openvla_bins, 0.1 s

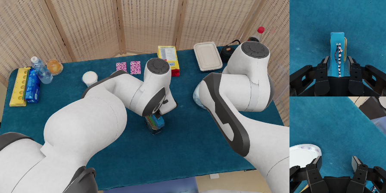R 281 31 866, 0 46 89, -67 66 -34, 62. L 42 60 968, 0 46 89, -86 45 -23, 36. Camera 1072, -1 -46 -89

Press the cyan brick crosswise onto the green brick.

128 128 128 128 128 128 185 128 128 128 128 128 128 109
